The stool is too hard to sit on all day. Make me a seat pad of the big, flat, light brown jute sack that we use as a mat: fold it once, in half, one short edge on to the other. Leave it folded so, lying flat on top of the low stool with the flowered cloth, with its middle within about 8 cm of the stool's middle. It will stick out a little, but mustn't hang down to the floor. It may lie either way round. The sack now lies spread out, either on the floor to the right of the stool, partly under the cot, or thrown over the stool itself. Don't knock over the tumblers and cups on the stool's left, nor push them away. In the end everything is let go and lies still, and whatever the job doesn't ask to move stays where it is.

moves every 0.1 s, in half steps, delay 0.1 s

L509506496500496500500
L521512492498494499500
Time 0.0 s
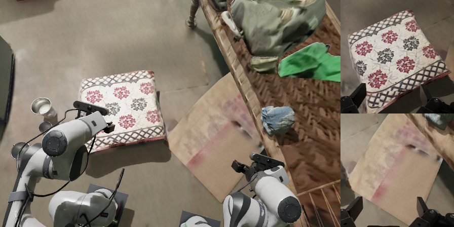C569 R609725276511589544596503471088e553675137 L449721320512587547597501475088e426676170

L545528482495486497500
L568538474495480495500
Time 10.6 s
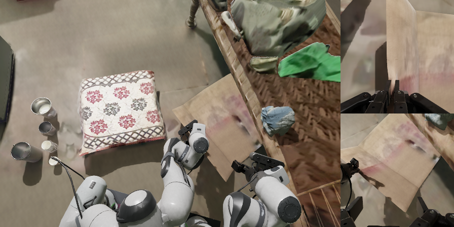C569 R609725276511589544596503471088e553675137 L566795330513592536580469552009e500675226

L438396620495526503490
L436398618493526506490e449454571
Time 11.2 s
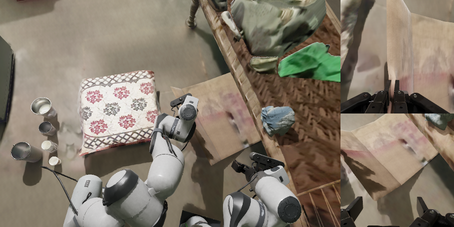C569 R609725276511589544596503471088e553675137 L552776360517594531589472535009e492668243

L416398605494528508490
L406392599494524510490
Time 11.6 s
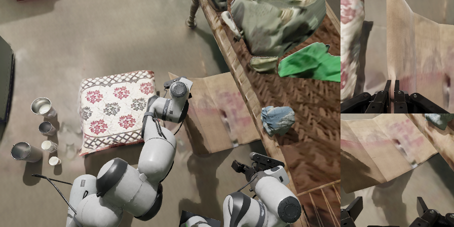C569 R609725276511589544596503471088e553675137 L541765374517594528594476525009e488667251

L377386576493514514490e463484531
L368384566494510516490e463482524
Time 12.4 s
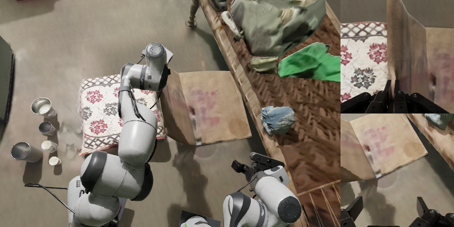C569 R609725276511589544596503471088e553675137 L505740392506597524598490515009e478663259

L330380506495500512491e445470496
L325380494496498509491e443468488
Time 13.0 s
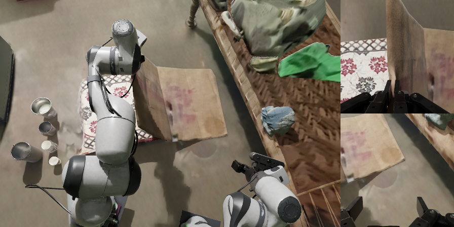C569 R609725276511589544596503471088e553675137 L470719394499597524599497515009e468658258

L322404452495496505491
L318412447495496503491e420468470
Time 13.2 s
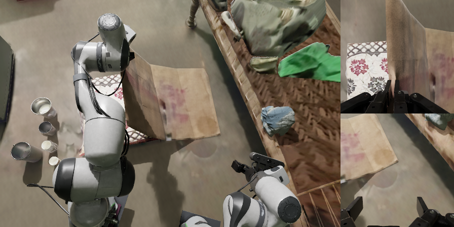C569 R609725276511589544596503471088e553675137 L458713392497597524599499516009e463655256

L315418443494496502491e420472471
L310430438494496500491
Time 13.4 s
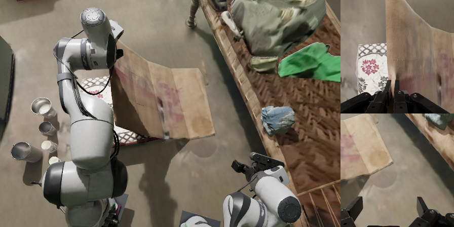C569 R609725276511589544596503471088e553675137 L446706390496597524599500516009e458653254

L310438436494496500491
L308448433494496500491
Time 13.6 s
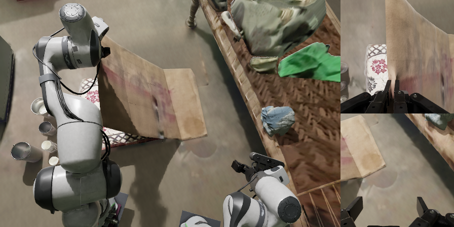C569 R609725276511589544596503471088e553675137 L434702387496597524599499517009e455652253

L306456431492496500491
L306464429492496502491
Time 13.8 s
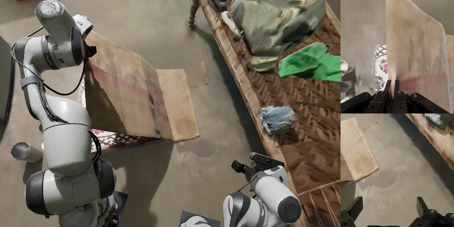C569 R609725276511589544596503471088e553675137 L421698384497597524598499517009e451651252

L305468427492496502491
L307476427492496502491
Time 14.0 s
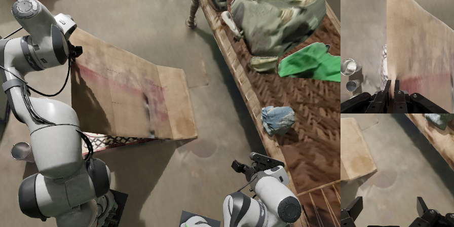C569 R609725276511589544596503471088e553675137 L408696380497597525598499518009e448650251

L311482426492496500491
L315490427492496500491
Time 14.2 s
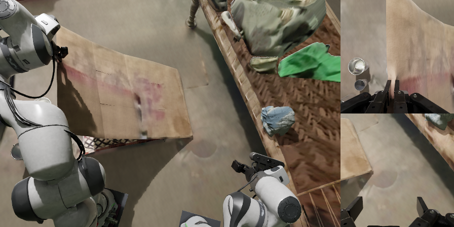C569 R609725276511589544596503471088e553675137 L396694377496597525598500519009e444650250

L317496426491496498491
L317502426491496498490
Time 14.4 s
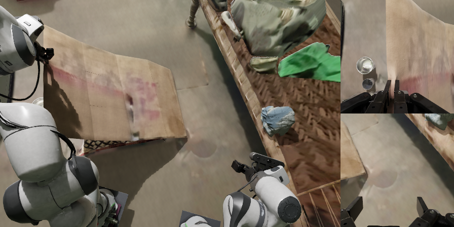C569 R609725276511589544596503471088e553675137 L384694373495597524598500519009e439650250

L319506426493498498490
L322508427493498498490
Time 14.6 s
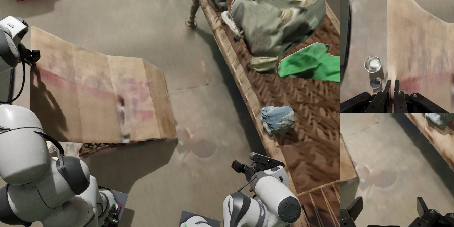C569 R609725276511589544596503471088e553675137 L372694369495597524598500520009e432650249

L322508427493498498490
L337506431493496498490
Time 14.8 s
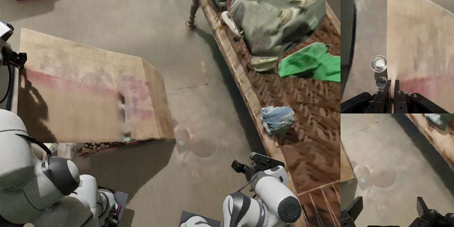C569 R609725276511589544596503471088e553675137 L358694365494597524598501520009e424651248

L353508437493496498490e407524500
L390510450493498498490e431520504
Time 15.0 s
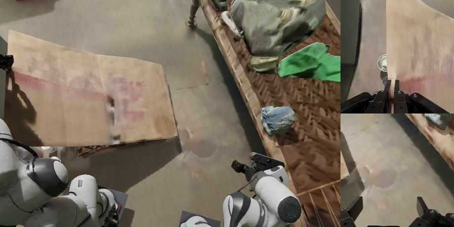C569 R609725276511589544596503471088e553675137 L351694362495597524598500521009e419652247

L422512463491498498490
L456512474491498498490
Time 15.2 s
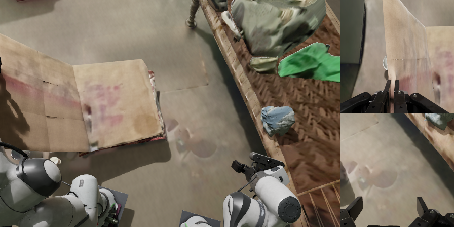C569 R609725276511589544596503471088e553675137 L344694360495597525598500521009e416653247

L476512481491498498491
L485514481491500498491
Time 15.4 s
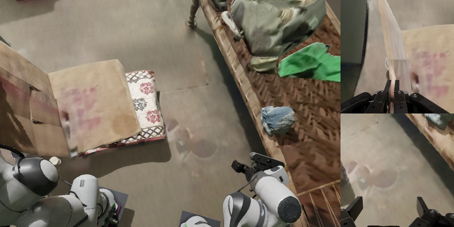C569 R609725276511589544596503471088e553675137 L343693360494597525598500521009e415653247

L487518483491500496491
L485520481489498497491
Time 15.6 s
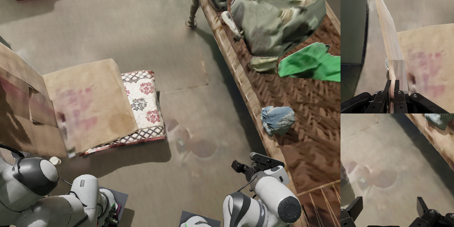C569 R609725276511589544596503471088e553675137 L343692360494597525598500521009e415653247

L484522479489498497491
L487522481491498496491
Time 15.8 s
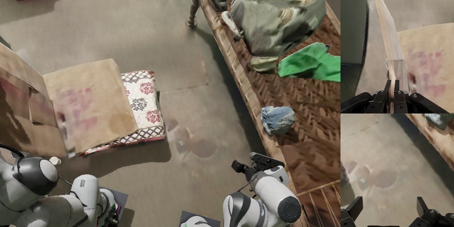C569 R609725276511589544596503471088e553675137 L342693359494597524598501521009e414653248

L492518486493498496490
L497512490
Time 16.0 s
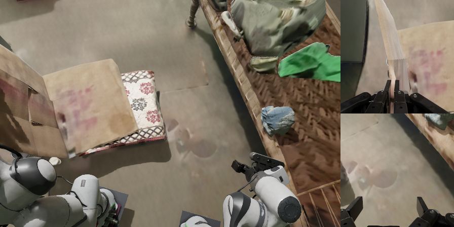C569 R609725276511589544596503471088e553675137 L341695358495597522598500521009e412654248

L503504495
L504498499
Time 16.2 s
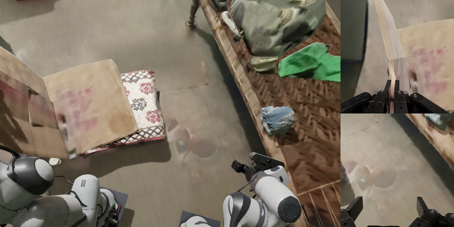C569 R609725276511589544596503471088e553675137 L340696358496598521598499521009e411654248

L504496499
L501496498
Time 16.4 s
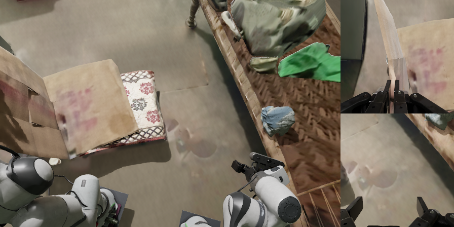C569 R609725276511589544596503471088e553675137 L341695358496598521598499521009e411654248

hold
hold
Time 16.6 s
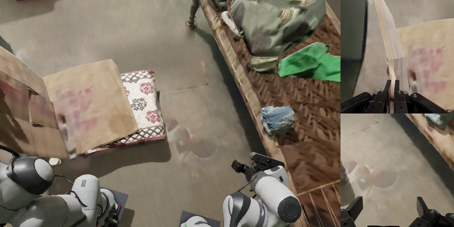C569 R609725276511589544596503471088e553675137 L341695358496598520598499521009e411654248

hold
L517496502
L533490508
L569484517
L602478525
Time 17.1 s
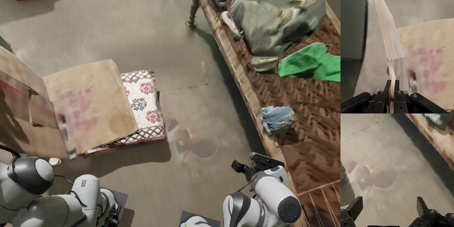C569 R609725276511589544596503471088e553675137 L345694359496598520598500521009e413654248

L640486536501498502490
L662496540
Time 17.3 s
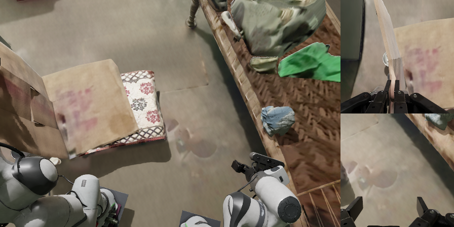C569 R609725276511589544596503471088e553675137 L352692361496598520598499521009e417653249

L673516543
L671532546
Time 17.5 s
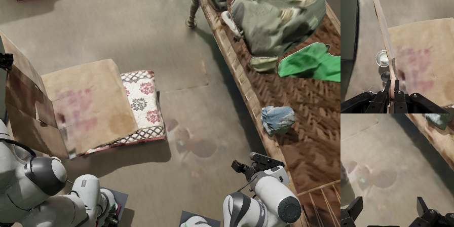C569 R609725276511589544596503471088e553675137 L365691364497598520598499520009e424651249

L663550544503496505490
L654560544503496505490
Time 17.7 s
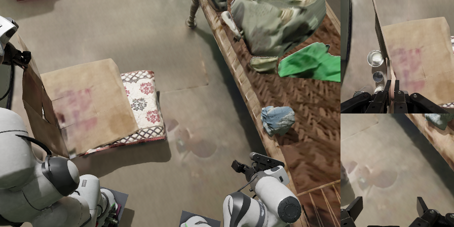C569 R609725276511589544596503471088e553675137 L379692368497598519598499520009e433650249

L649570546505494503490e593498490
L645576547505494503490e574500489
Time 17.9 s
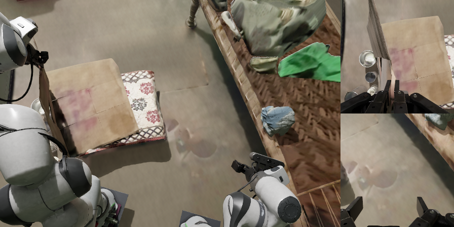C569 R609725276511589544596503471088e553675137 L392696371495598519598501520009e440650249

L638582546504494501490
L632586544506496498490
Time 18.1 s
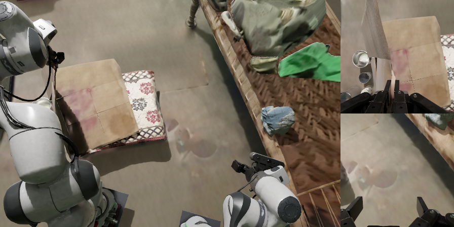C569 R609725276511589544596503471088e553675137 L404701375494598519598502520009e444650248

L622594540506496498490
L618600539506494498490
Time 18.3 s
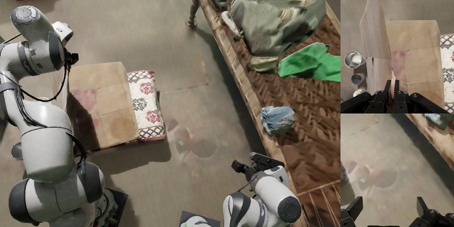C569 R609725276511589544596503471088e553675137 L414706378494598519598502520009e446650248

L615606536504494499490
L614608534504494499490
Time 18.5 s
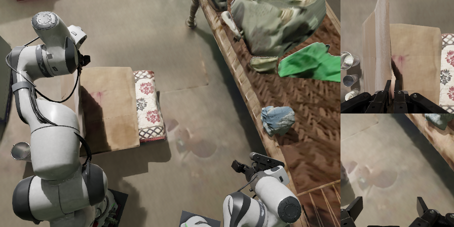C569 R609725276511589544596503471088e553675137 L424713380495598519598501520009e448650248

L613608534
L614606538503496497491e407504531
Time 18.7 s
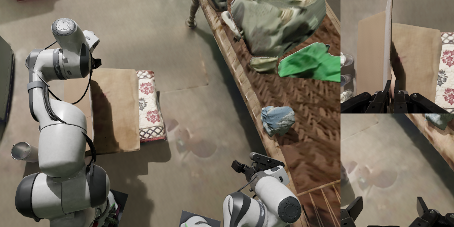C569 R609725276511589544596503471088e553675137 L435722382491598519598505521009e447650249

L612600539505496495491e370510547
L619600543505498488491
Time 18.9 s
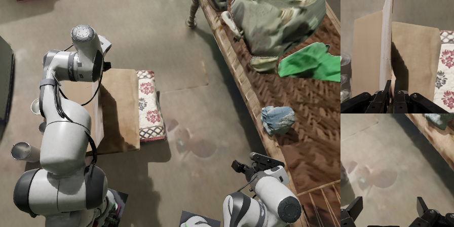C569 R609725276511589544596503471088e553675137 L439726383487597519597509522009e443650251

L632604544506500482491
L638604546505500480491
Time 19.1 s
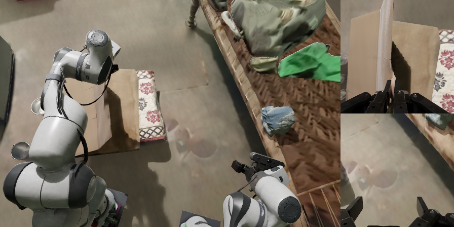C569 R609725276511589544596503471088e553675137 L447733384487597519597509522009e435651255

L640602544504500482491
L643600541504500484491
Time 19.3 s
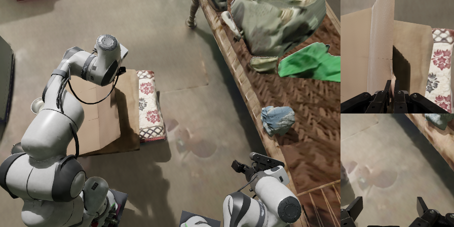C569 R609725276511589544596503471088e553675137 L455740386489598519597507522009e430654260

L643596539505500486491e481548592
L643594539505500486491e497550590
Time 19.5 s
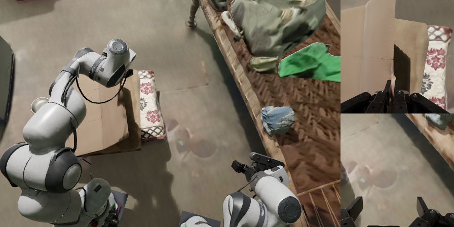C569 R609725276511589544596503471088e553675137 L464748388490598519597506522009e427657266

L636594537505500488491
L630598536505500488491
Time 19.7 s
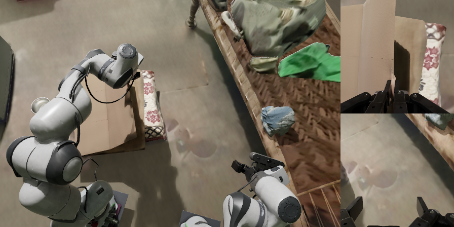C569 R609725276511589544596503471088e553675137 L472755389490598519597506522009e428660272

L623604534505500488491
L620608532503500489491
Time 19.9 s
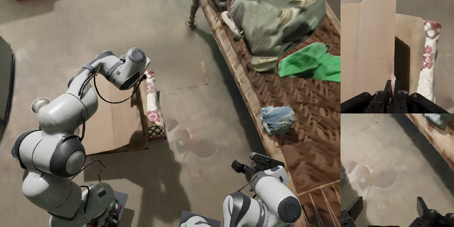C569 R609725276511589544596503471088e553675137 L481764391490598519597506522009e429664279

L615612530503500489491
L613612528503500489491
